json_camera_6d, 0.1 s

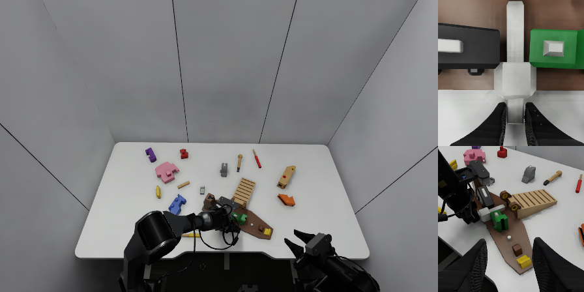R 241 300 736, -56 -28 78, 79 -46 40, 36. L 21 332 946, 7 42 90, 91 34 -23, 14. Camera 970, 2 -63 -77
{"right": {"position": [0.241, 0.300, 0.736], "rotation": [-0.246, -0.845, -0.475, 0.793, -0.457, 0.402], "gripper": 0.036}, "left": {"position": [0.021, 0.332, 0.946], "rotation": [0.403, -0.842, 0.359, 0.912, 0.338, -0.232], "gripper": 0.014}}

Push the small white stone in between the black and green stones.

{"right": {"position": [0.241, 0.300, 0.736], "rotation": [-0.244, -0.844, -0.477, 0.794, -0.456, 0.402], "gripper": 0.036}, "left": {"position": [0.025, 0.325, 0.952], "rotation": [0.400, -0.842, 0.362, 0.913, 0.330, -0.242], "gripper": 0.000}}
